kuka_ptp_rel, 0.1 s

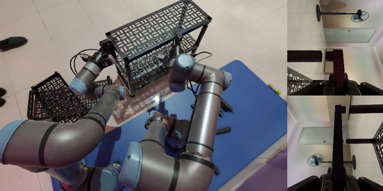R joints 37 -122 127 -9 73 94, 429 -432 423, 83 -56 6, 7 0 -100, 22. L joints 54 -72 116 -225 -112 91, 553 -130 420, 52 -85 1, -1 1 100, 22. Camera -2 24 1003, 34 -20 -92, -51 -86 0

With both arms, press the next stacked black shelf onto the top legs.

R: PTP_REL {A1 0.00, A2 0.00, A3 0.14, A4 -0.14, A5 -0.01, A6 0.00}
R: GRIP(0.4)
L: PTP_REL {A1 -0.02, A2 0.13, A3 0.05, A4 -0.18, A5 0.02, A6 0.00}
L: GRIP(0.0)
